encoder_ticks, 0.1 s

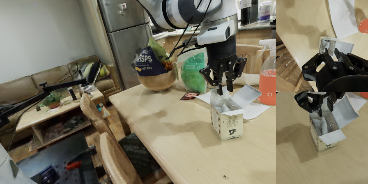R joints -6 29 0 -108 -1 141 105, 646 -79 162, 7 -2 -100, 92 -37 7, 29. Camera 229 -387 416, 35 85 -39, 86 -46 -23
1975,2380,2044,815,2036,3656,3240,29

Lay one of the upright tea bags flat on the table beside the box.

1982,2396,2032,807,2034,3675,3280,29
